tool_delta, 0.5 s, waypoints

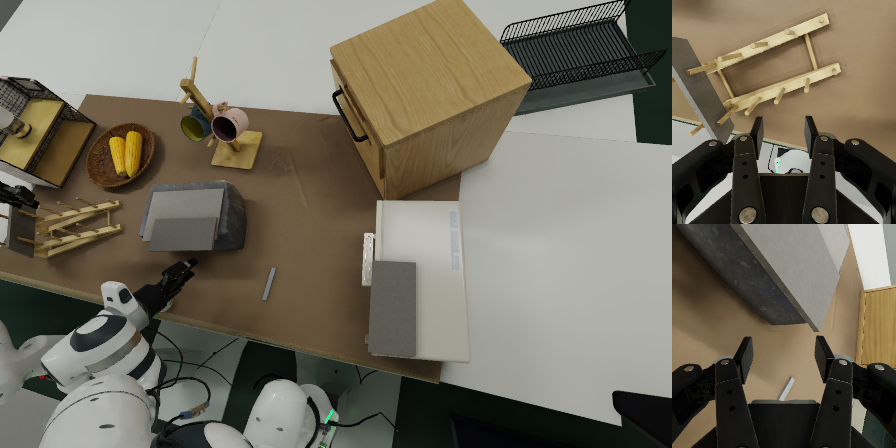R -516 785 179, 32 62 71, 58 -73 38, 59. L -970 668 348, -17 99 -3, 99 17 -5, 42. Camera 921, -14 93 34, 99 15 0

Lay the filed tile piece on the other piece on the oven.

R551461490435519462499 L498384511506496476500
